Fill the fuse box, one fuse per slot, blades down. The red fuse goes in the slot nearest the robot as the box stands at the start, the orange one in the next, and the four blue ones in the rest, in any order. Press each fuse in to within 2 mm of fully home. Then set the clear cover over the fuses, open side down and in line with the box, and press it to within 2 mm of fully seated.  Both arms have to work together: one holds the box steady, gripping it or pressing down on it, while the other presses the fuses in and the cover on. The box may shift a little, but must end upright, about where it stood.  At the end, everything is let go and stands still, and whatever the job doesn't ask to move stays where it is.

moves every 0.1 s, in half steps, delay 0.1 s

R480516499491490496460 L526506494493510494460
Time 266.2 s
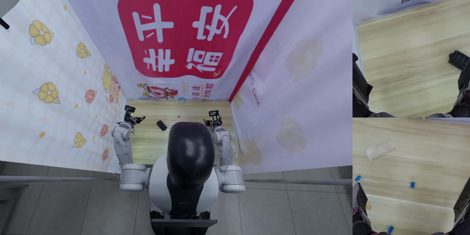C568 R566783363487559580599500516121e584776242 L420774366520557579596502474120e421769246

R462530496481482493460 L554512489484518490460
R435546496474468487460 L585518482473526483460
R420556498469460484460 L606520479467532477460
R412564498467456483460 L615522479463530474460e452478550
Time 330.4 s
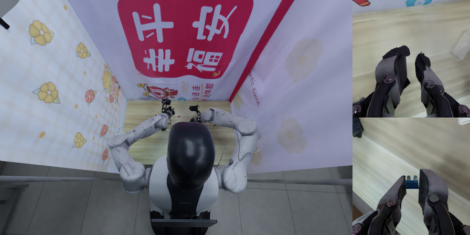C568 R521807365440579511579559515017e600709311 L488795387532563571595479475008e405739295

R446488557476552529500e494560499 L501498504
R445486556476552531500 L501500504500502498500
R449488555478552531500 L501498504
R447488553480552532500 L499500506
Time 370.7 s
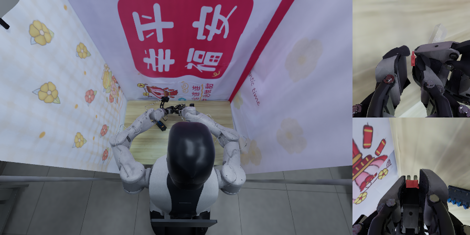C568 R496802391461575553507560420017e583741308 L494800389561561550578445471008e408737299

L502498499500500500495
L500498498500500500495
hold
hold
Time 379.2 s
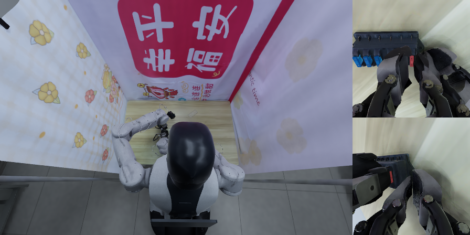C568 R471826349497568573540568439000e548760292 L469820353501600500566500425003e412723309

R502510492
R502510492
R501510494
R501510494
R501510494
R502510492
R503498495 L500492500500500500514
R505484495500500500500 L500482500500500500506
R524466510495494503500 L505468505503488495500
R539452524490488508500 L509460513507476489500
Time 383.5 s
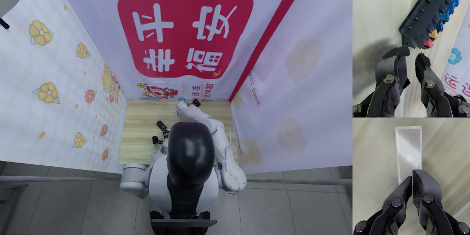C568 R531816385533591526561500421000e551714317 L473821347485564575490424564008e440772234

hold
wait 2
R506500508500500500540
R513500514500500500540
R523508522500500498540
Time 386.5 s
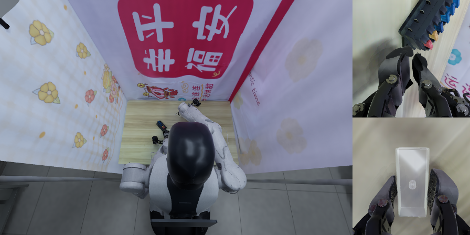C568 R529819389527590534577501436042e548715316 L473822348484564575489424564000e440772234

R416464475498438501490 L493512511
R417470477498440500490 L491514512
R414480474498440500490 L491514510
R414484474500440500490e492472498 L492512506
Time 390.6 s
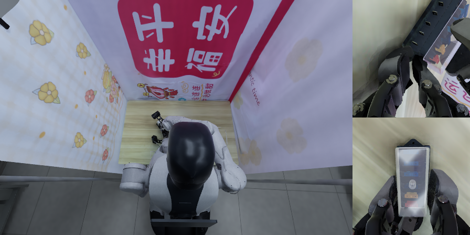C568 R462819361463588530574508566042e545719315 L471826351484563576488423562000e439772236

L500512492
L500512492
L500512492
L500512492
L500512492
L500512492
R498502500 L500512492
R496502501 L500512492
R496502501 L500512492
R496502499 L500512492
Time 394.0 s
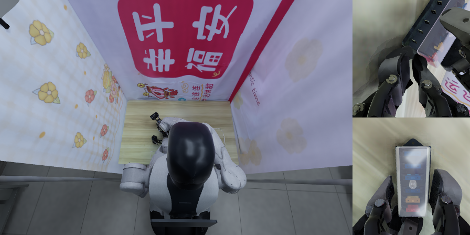C568 R462819361470590532574501567051e544721314 L471823349484563576488423562000e439772234

R522442526 L497466470
R536434538e550470521 L496460466
R544442546e551478517 L496460466
R541456543 L496464468
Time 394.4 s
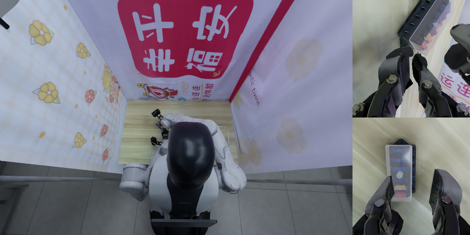C568 R468810366470590532575501567051e549717316 L470816344484563576488423562000e437771230

R529472532 L498474477
R521480524 L500482485
R508488510 L500492492
R502492507 L499498496
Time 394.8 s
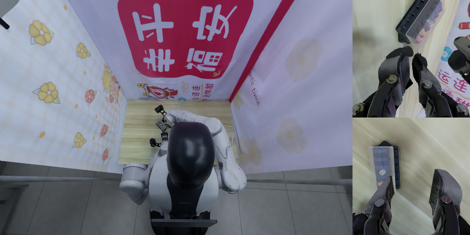C568 R473807371470590532575501566051e554715318 L470812341484563576488423562000e436770226

R499494504
R499496504 Le510500494
R499496504 Le510500494
R499496504
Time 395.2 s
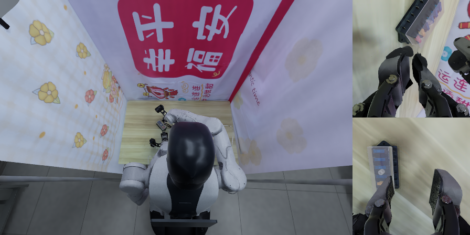C568 R473807371470590532575501567051e554715318 L470813340484563576489423562000e437769225

R500496502
hold
hold
hold
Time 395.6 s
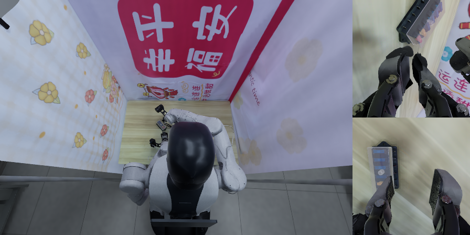C568 R473806371470590532575501567051e554715318 L470813340484563576489423562000e437769225

hold
hold
hold
hold
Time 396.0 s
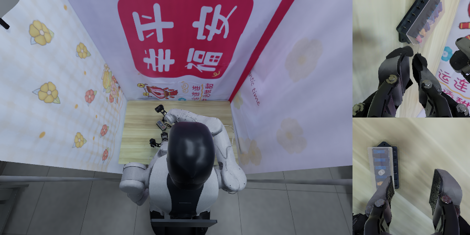C568 R473806371470590532575501567051e554714318 L470813340484563576489423562000e437769225

hold
hold
hold
hold
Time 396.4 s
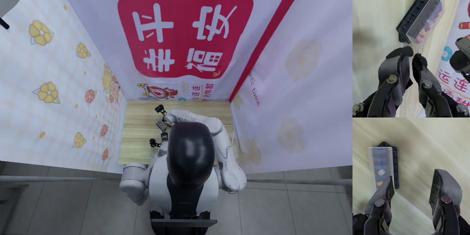C568 R473806371470590532575501567051e554714318 L470813340484563576489423562000e437769225

hold
hold
hold
hold
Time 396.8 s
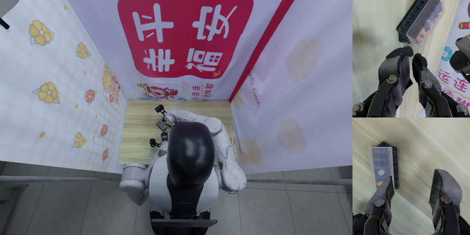C568 R473806371470590533575501567051e554714318 L470813340484563576489423562000e437769225

done
